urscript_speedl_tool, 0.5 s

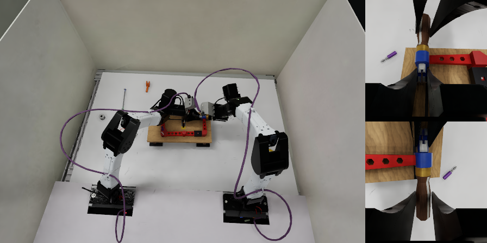R 167 879 499, -48 84 26, -1 -30 95, 26. L 83 887 503, 97 23 1, 1 0 -100, 16. Camera 984, 0 88 47, 100 0 0

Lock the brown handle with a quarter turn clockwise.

speedl(in_tool([0.001, 0.005, 0.000, 0.39, 0.00, 0.22]), a=5) # right
rq_move(214) # right
speedl(in_tool([0.000, -0.001, 0.000, 0.00, 0.00, 0.00]), a=5) # left
rq_move(255) # left
